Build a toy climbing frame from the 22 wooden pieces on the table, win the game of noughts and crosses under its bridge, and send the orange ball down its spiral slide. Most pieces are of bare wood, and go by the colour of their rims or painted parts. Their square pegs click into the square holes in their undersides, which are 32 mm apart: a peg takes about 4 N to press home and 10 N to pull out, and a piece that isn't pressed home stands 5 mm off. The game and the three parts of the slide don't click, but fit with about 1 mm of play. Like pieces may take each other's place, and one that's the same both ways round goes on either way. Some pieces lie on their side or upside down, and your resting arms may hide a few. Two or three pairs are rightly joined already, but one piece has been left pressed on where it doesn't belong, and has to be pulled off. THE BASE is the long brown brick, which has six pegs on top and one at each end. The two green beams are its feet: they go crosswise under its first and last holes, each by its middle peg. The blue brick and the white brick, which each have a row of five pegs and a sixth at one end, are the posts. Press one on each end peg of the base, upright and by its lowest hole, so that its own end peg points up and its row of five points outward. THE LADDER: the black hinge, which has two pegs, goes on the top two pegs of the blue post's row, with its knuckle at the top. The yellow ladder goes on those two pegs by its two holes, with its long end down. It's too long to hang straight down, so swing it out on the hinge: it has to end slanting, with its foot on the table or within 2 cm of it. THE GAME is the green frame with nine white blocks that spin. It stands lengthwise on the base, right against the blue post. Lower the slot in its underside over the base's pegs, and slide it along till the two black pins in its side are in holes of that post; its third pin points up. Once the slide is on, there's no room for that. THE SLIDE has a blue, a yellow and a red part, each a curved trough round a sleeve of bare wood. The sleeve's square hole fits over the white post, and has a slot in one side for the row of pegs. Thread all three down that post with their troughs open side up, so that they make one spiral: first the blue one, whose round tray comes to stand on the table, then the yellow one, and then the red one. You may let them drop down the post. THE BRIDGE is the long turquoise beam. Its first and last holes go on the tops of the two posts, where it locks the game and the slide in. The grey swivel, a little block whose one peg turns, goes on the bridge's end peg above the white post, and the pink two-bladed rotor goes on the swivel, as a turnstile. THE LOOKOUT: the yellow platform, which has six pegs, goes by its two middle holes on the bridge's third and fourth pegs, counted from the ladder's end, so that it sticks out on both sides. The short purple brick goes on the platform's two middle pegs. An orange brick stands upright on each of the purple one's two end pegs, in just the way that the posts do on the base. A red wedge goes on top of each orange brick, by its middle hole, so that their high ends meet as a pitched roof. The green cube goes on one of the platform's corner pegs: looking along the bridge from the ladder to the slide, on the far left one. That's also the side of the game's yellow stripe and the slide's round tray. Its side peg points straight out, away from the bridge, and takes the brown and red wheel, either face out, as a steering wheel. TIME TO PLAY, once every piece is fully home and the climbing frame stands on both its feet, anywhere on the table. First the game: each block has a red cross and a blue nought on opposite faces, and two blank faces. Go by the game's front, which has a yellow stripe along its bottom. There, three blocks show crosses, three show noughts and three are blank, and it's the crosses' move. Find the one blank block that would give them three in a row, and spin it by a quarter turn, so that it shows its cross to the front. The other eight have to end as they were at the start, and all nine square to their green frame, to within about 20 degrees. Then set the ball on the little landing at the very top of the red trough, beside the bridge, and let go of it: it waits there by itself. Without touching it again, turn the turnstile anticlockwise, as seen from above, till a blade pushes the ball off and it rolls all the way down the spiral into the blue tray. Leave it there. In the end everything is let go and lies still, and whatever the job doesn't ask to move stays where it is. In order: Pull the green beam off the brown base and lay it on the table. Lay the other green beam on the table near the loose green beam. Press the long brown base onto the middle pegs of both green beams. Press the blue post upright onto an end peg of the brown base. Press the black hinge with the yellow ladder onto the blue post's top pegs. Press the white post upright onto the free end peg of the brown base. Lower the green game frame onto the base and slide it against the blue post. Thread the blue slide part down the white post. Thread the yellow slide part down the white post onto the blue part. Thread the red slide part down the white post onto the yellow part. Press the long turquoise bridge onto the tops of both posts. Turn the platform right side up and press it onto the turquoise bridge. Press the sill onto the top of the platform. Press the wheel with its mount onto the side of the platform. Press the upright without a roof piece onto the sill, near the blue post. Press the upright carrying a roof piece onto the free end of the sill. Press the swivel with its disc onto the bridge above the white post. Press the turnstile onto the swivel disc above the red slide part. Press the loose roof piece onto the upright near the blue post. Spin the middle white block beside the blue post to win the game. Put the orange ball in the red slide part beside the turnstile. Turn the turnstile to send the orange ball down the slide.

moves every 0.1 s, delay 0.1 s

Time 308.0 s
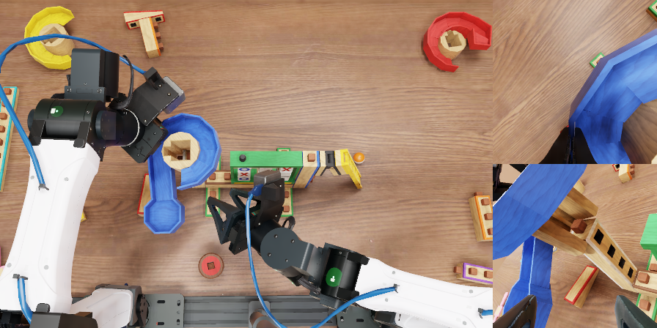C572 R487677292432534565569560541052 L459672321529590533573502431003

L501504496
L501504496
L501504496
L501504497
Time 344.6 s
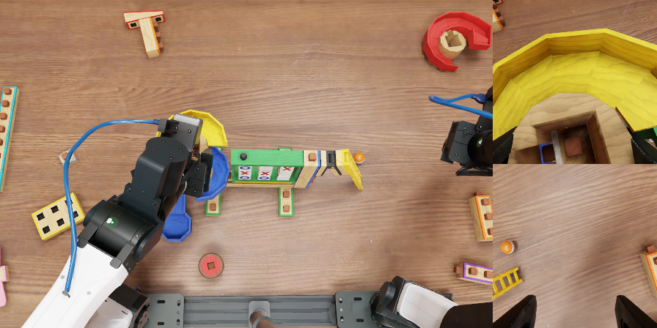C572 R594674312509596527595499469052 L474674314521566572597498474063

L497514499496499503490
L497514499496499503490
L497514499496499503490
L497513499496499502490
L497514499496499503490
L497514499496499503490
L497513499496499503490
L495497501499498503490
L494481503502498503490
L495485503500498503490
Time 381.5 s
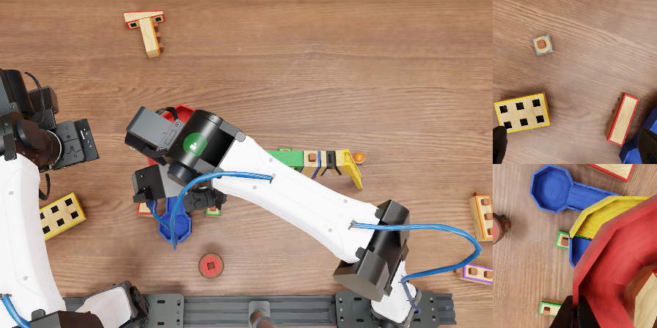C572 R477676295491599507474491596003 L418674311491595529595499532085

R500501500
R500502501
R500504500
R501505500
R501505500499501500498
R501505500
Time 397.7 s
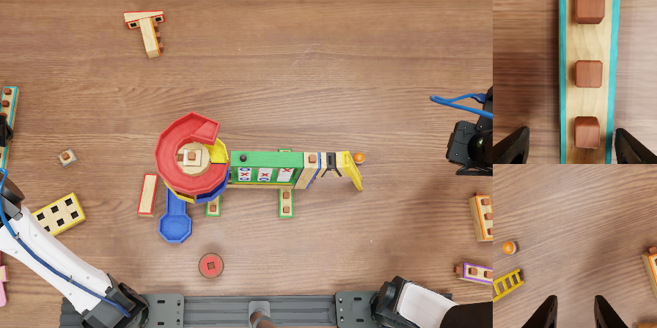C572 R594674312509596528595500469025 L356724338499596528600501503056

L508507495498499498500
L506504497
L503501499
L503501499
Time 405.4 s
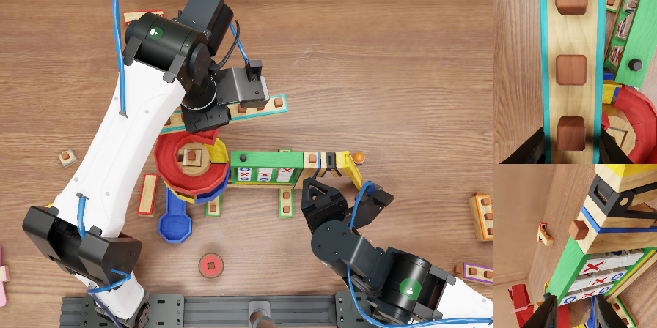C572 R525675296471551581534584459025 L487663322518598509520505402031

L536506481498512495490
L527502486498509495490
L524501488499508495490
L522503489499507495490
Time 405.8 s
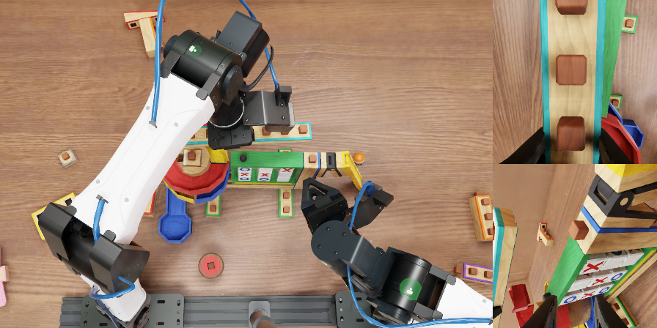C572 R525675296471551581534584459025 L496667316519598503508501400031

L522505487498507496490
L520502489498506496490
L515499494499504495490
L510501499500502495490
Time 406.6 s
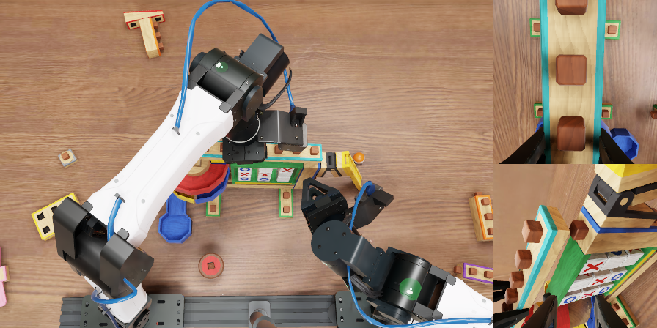C572 R525675296471551581534584459025 L501673311518598498501497400031

L505498500501501495490
L505494501502501495490
L505492501502501495490
L503491501502501496490
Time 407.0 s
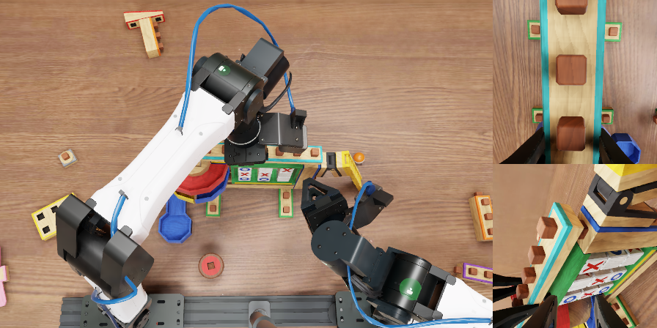C572 R525675296470551581535584459025 L502676311519598497501497400031

L503490501502501496490
L502490501503501496490
L502490501503501496490
L502490501502501496490
L502490501502501497490
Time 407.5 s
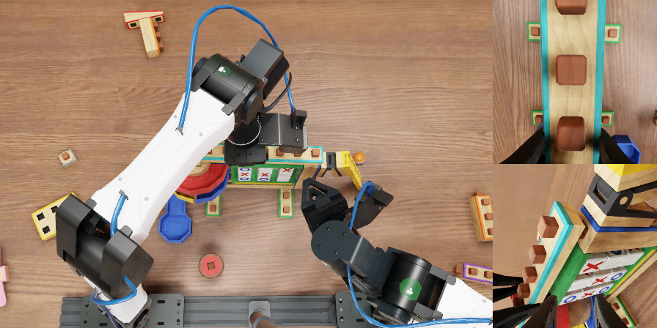C572 R525675296470551581535584459025 L502677311519598497501496400031

L502490501502501497490
L503490501502501497490
L503492501502501497490
L503494501
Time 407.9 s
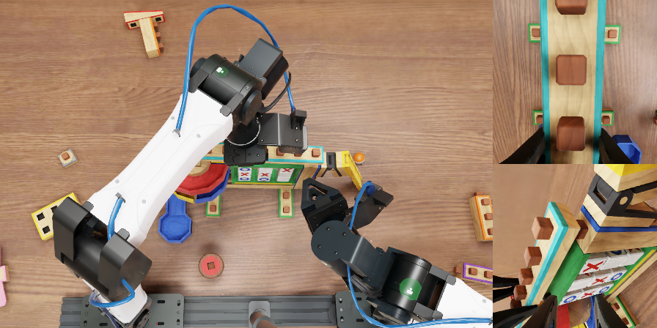C572 R525675296470551581535584459025 L502676311520598497500497400031

L502496501
L502497502
L501499501
hold
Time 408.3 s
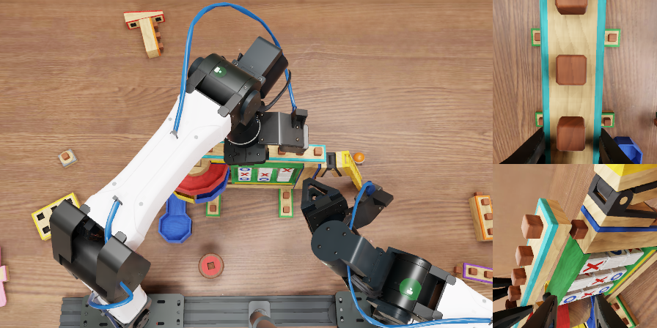C572 R525675296470551581535584459025 L503674311522598498499499400031

hold
hold
L499504500
L498507500
L497510499
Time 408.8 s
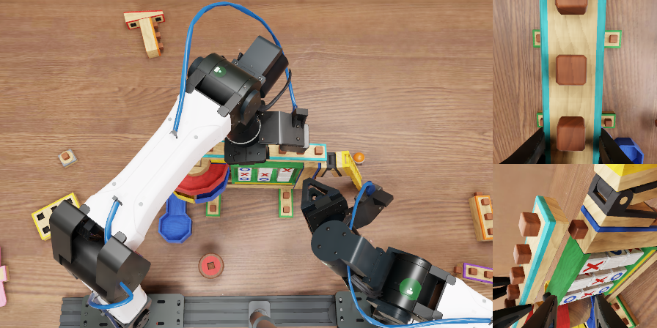C572 R525675296470551581535584459025 L503674311522597499499499400031

L496512498
L496511498
L496508498
L496507498
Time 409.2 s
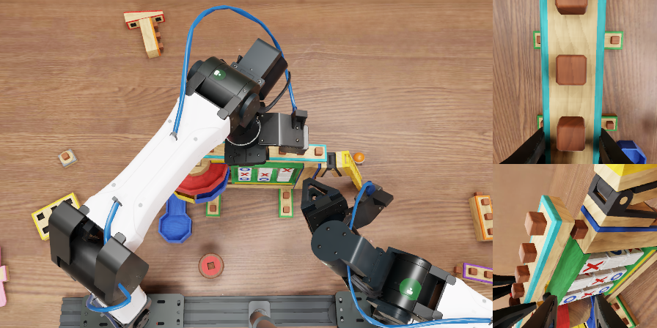C572 R525675296470551581535584459025 L503675311523597500499500400031

L496506499
L496505499
L497503500
L498502500
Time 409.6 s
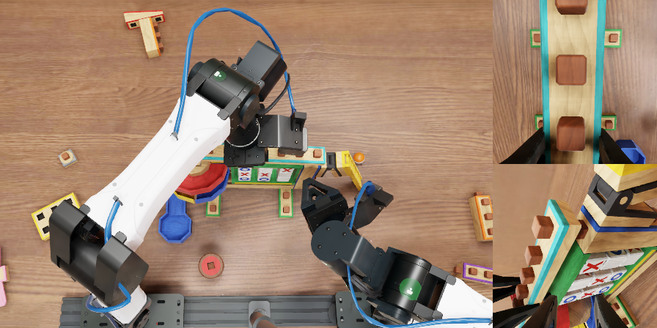C572 R525675296470551581535584459025 L503676311522597499499499400031

hold
hold
hold
L499501501
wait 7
L499501500
hold
L500501500
hold
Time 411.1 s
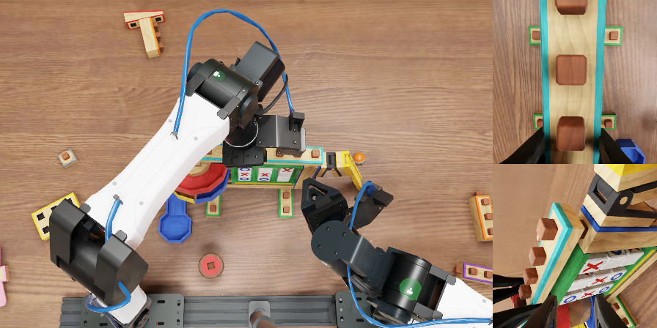C572 R525675296470551581535584459025 L502677311522598498499498400031

L500501500
hold
hold
L500501500
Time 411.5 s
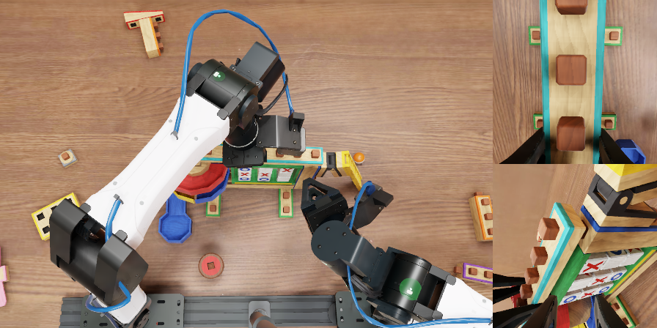C572 R525675296470551581535584459025 L502678311522598498499498400031

hold
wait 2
L500501500
L500503500
L500506500
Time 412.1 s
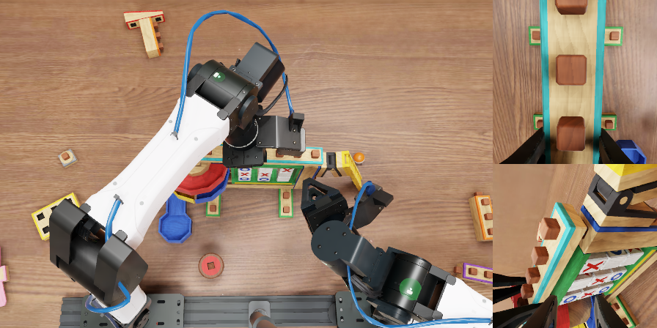C572 R525675296470551581534584459025 L502678311522597498499499400031

L500505500
L500503500
hold
hold
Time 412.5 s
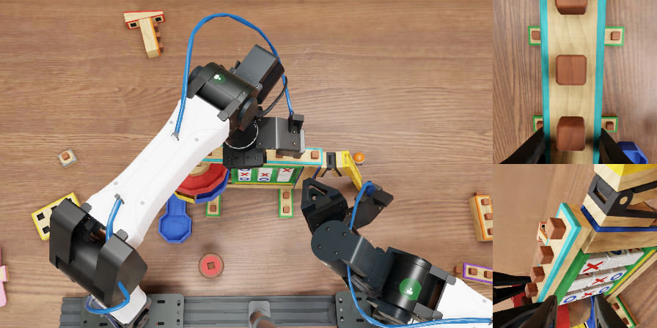C572 R525675296470551581534584459025 L502679311522597499499499400031

L500501500
L500500500
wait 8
L500501500500500499490
hold
hold
hold
hold
hold
L500501500
L500501500
L500501500
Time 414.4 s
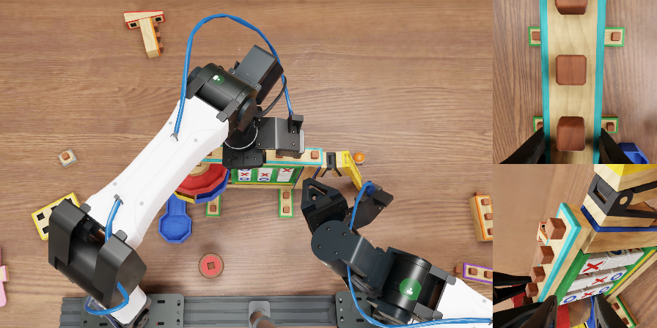C572 R525675296470551581534584459025 L502679311523597499499499400031

hold
L500501500500500499490
L500501500
L500501499
hold
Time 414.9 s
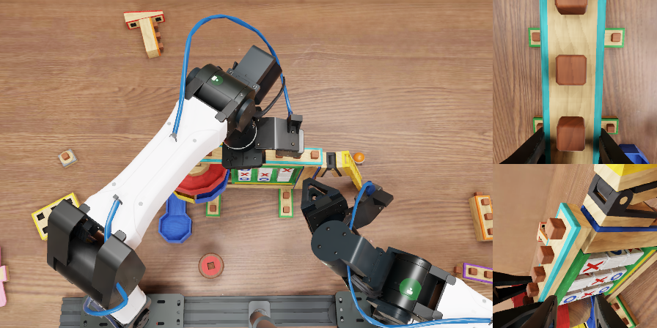C572 R525675296470551581534584459025 L502680311524597499499499400031

L500501500
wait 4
L500501500500500499490
L500503500500500498490
L500504500500500497490
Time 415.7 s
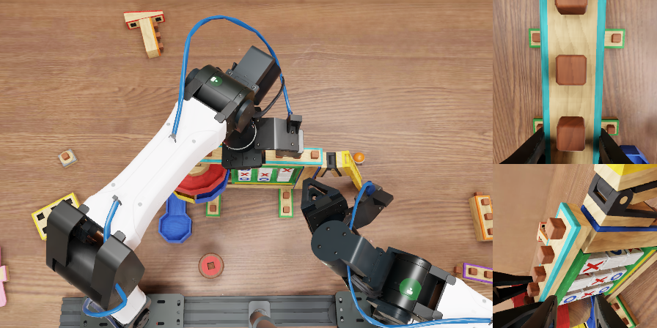C572 R525675296470551581534584459025 L502680311524597499499499400031

L500503499
hold
L500502499
L500502500
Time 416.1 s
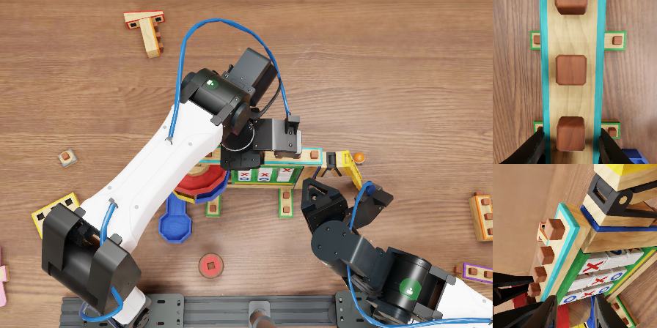C572 R525675296470551581534584459025 L502680311527596500499500400031

L500502499
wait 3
L495515498496500504490
L490529496494500509490
L486537493492500513490
L481545491490500517490
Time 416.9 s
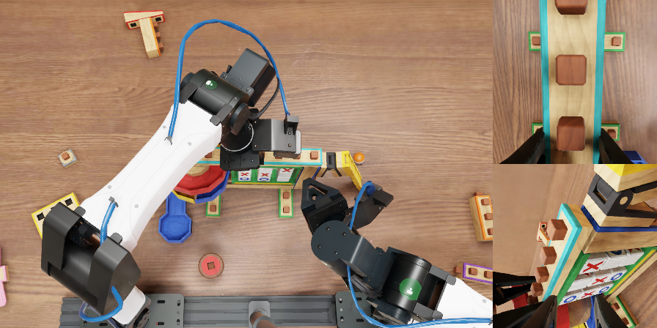C572 R525675296470551581534584459025 L502681311528596499499499400031

L481545491490500517490
L480546491490500518490
L480546491490500518490
L480545491490500518490
L489526496495500511490
L498507501499500504490
L502499502501500501490
L505490503503500498490
L503494502
L501498501501500501490
L500500500
L500501500500500501490
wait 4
L500501500500500501523
L500501500500500501523
L500501500500500501519
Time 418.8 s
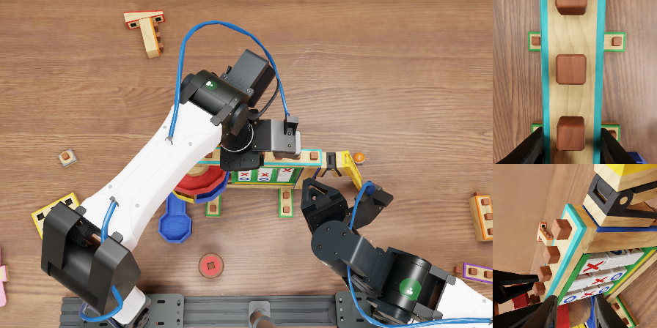C572 R525675296470551581534584459025 L502682311528596499499499400043

hold
hold
hold
hold
hold
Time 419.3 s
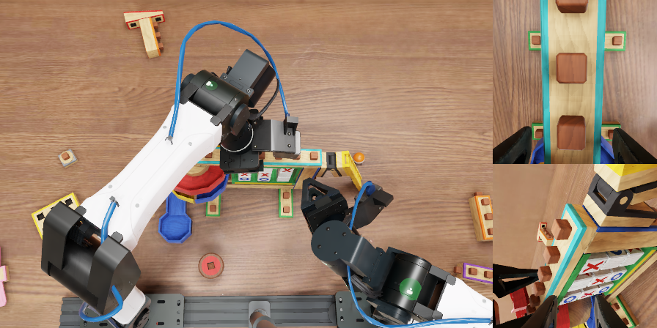C572 R525675296470551581534584459025 L502682311527596499499499400053

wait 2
R510489511498499492500 L497483503501500499500
R520478521497498484500 L494467504502500498500
R522468524498496482500 L488457512507498497500
R517466521499492483500 L481457518511496497500
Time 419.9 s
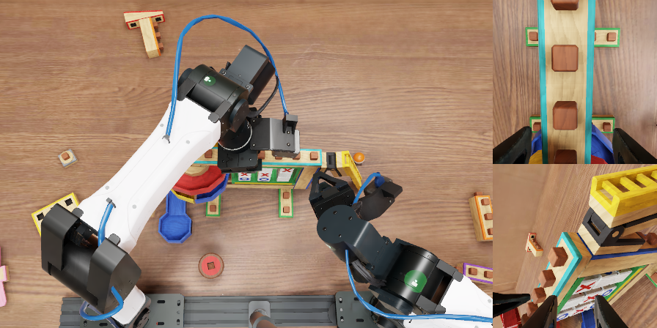C572 R531673300479557579541579454025 L501677311526596498499498400053

R517472516498490483500 L474460518512495498500
R519476515497489483500 L469459517514494498500
R520477514496489484500 L466458518516493498500
R520478513496489485500 L464460517516493499500
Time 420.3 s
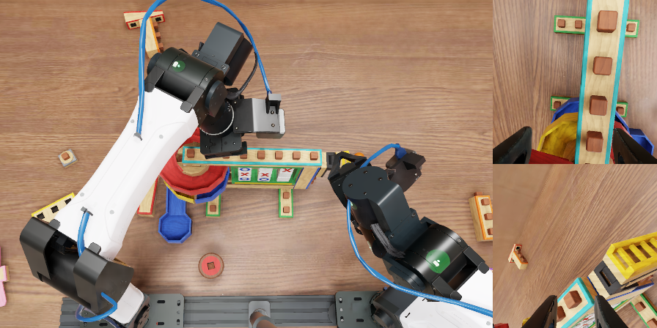C572 R540667306488564576555568452025 L493668316526596508507506400053

R519481512496489485500 L462466516515493501500
R519485511496489485500 L459470516514492502500
R519488511495489485500 L459473515513492503500
R521490511494489486500 L457482512511492504500
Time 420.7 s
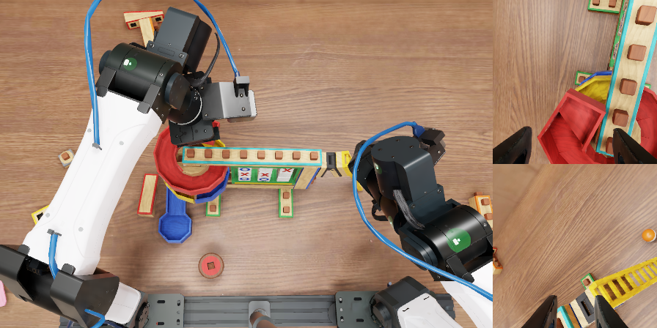C572 R549664310495571570568554450025 L480662321523595520516517403053

R522490511494489486500 L456489510509493506500
R523492510494489487500 L454496509508493507500
R514490507497490491500 L468499506506496505500
R515491507496490491500 L468501504505496506500
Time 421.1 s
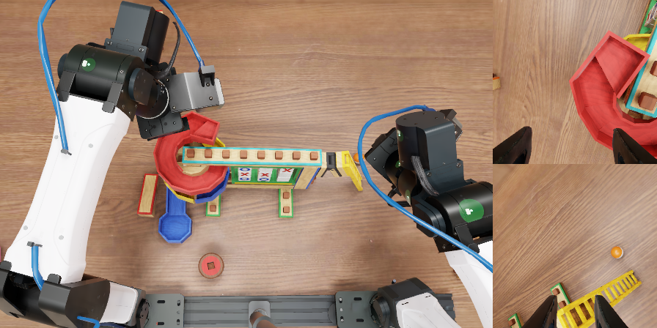C572 R558665313502578562577539449025 L467660325516595528525523406053

R520493507494490491500 L464501503505496506500
R526494509493490490500 L457501504505494507500
R528497507491489490500 L455504502504494508500
R528499507491488490500 L456507500502495509500
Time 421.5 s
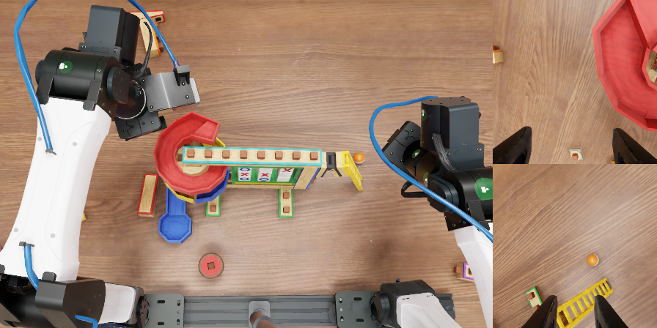C572 R567666314507584555582526450025 L455664326508595529530526408053

R528501507491487491500 L457510498501496509500
R529503504490486492500 L457512497501496508535
R530504502490486493500 L458513495500496508535
R531504501490486494500 L459513493499496508516
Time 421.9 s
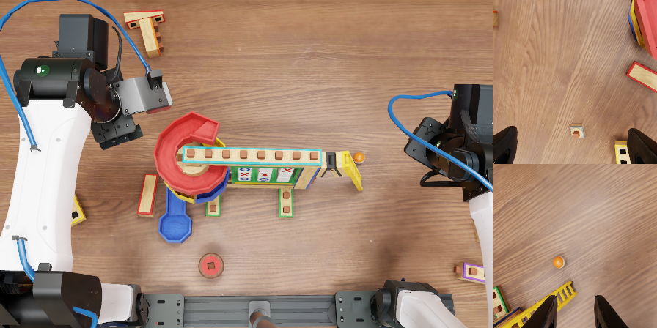C572 R578670314511590543587512453025 L442670326499596527534526410079

R531504500490485495500 L461514491499497508500
R533505498490485497500 L462517489498497508500
R534505497490484498500 L462518487497497507500
R521501500494487499500 L473509491499499506500
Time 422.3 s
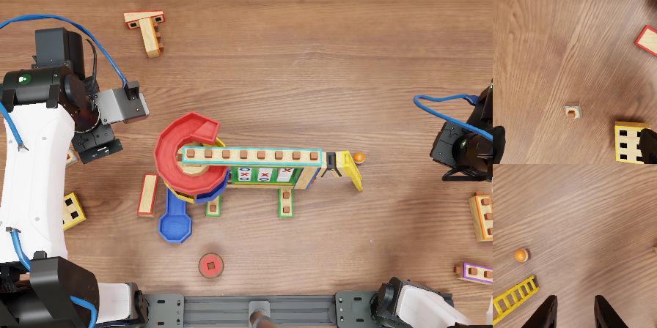C572 R590674312512595530591502459025 L430677323491597521538523410087

R508496504498489499500 L474509489498499505500
R500492505501492500500 L472514487497499505500
R500491505502496500500 L467519483495497506500
R501492505502497501500 L476513488497498505500
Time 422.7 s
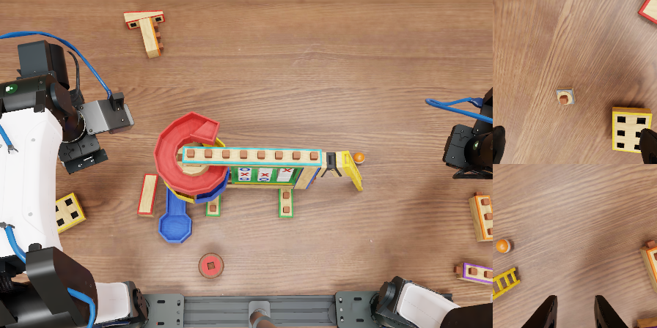C572 R594676311511596526594498467025 L421683319487598516540520411087

R501493505 L477514486496499504500
R500495504 L474518483495498504500
R499498502 L469524478493497504500
L477517484495499503500
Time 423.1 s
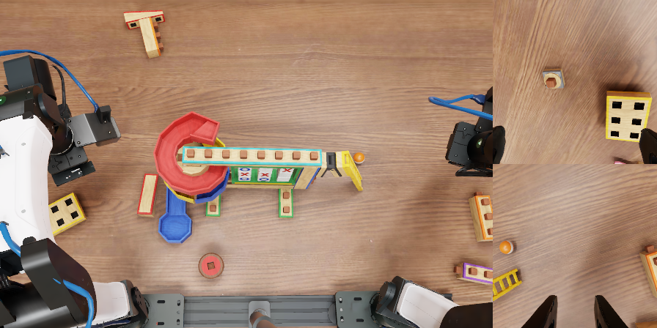C572 R594674312509596528595499469025 L413689314483598510543516411087

L479518481494499503500
L478519478494499503500
L474523472492498503500
L481516480494499503500
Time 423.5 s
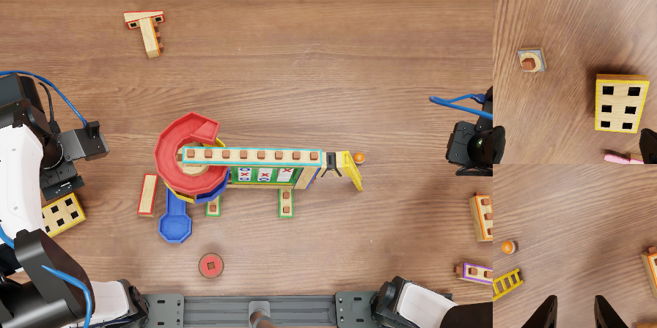C572 R594674312509596528595500470025 L407695307481598503546511412087

L482516478494499503500
L481518474494499502500
L479520468493498502500
L485513478494499502500
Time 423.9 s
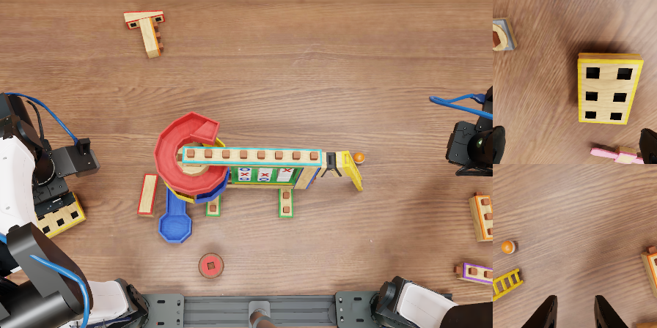C572 R594674312509596528595500470025 L401701299480598495549506413087

L488511480495500502500
L489511480496499501500
L489512477495499501500
L490509481496499501500
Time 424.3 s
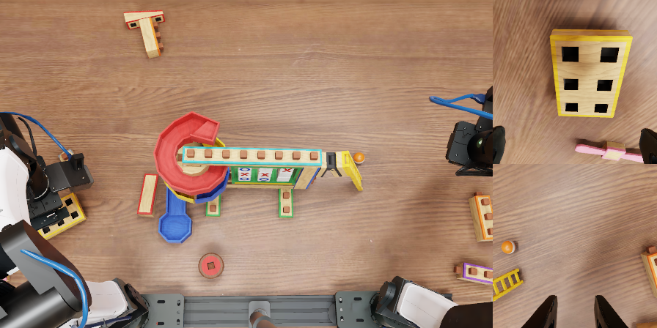C572 R594674312509596528595500470025 L398705293480597490551502414087

L492506487497500502500
L493507491
L494508494
L495509495
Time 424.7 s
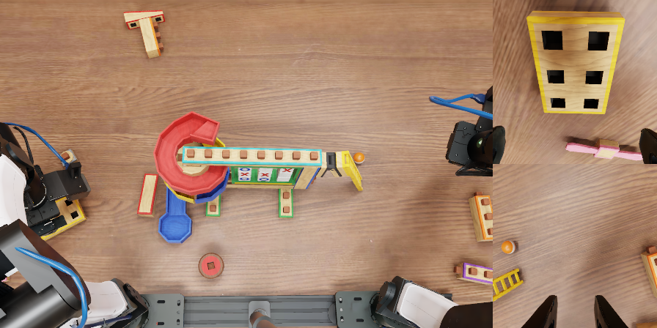C572 R594674312509596528595500470025 L396708289479597487552499414087

L496510495
L496510495
L496510495
L496507495
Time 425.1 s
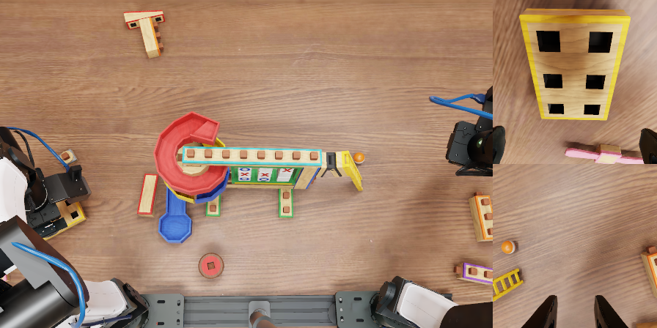C572 R594674312509596528595500470025 L395711289479597487552500414087

L497505496
L497502497
L497502497
L497502497
L497502497
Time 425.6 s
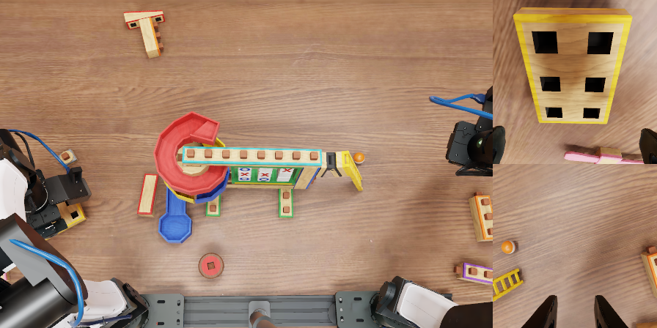C572 R594674312509596528595500470025 L395712288479597487552499414087

L498501497
hold
hold
hold
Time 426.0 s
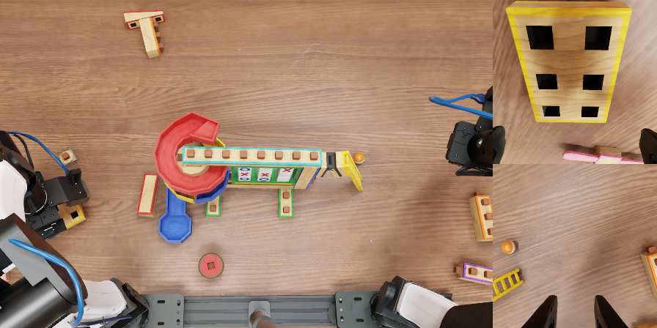C572 R594674312509596528595500470025 L394712287479597486551499414087

hold
L497509500
L494517499
L496517497
L498515496
